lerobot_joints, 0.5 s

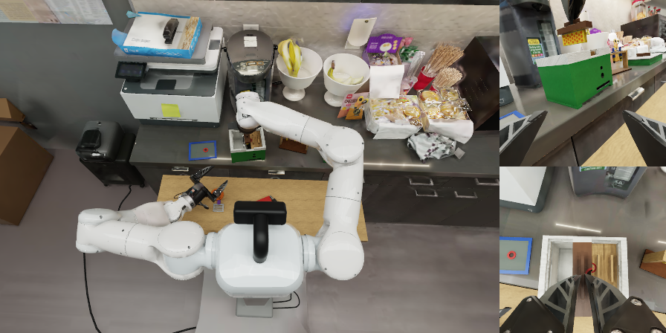R joints 20 -80 -13 -76 172 31 -70, 521 55 180, 38 6 -92, 16 -99 0, 2. L joints 29 -12 29 -109 -42 -44 17, 385 177 38, 74 -67 -7, -67 -73 -16, 83. Camera -162 16 1101, 49 2 -87, 3 -100 -1
{"right_j1.pos": 19.8, "right_j2.pos": -80.2, "right_j3.pos": -13.0, "right_j4.pos": -76.2, "right_j5.pos": 171.7, "right_j6.pos": 30.8, "right_j7.pos": -70.3, "right_grip.pos": 3, "left_j1.pos": 28.5, "left_j2.pos": -11.7, "left_j3.pos": 29.2, "left_j4.pos": -109.4, "left_j5.pos": -41.9, "left_j6.pos": -43.6, "left_j7.pos": 16.6, "left_grip.pos": 95}

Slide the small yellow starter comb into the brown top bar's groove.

{"right_j1.pos": 15.5, "right_j2.pos": -80.9, "right_j3.pos": -9.9, "right_j4.pos": -73.6, "right_j5.pos": 168.8, "right_j6.pos": 31.6, "right_j7.pos": -73.0, "right_grip.pos": 0, "left_j1.pos": 28.5, "left_j2.pos": -11.7, "left_j3.pos": 29.2, "left_j4.pos": -109.4, "left_j5.pos": -41.9, "left_j6.pos": -43.6, "left_j7.pos": 16.6, "left_grip.pos": 96}
